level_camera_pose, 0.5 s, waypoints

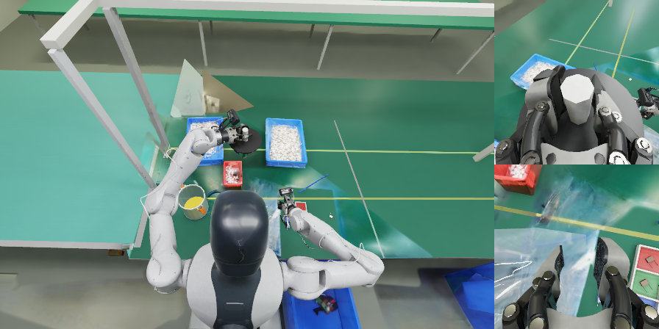R 230 1211 543, -27 62 74, 96 11 26, 37. L 27 815 716, 89 21 40, 41 0 -91, 27. Camera 1408, 2 84 55, 100 -2 0
R557803386473562574596511526037 L507704429589521540541500409027

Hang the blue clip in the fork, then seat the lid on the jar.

R572838371497591541600500507038 L507704429589521540541500409000
